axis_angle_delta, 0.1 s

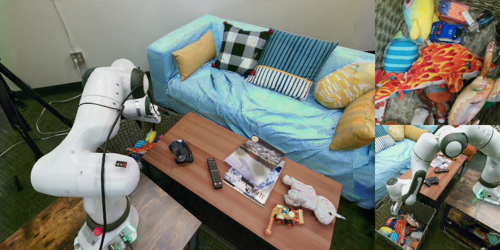R 485 413 388, 1 1 -100, 42 -91 0, 85. Camera -38 -350 1382, 53 43 -73, 63 -78 0

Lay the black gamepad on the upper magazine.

position: -0.6 -1.0 8.1; rotation: -0.20 0.23 0.95 2.9; gripper: 8.6
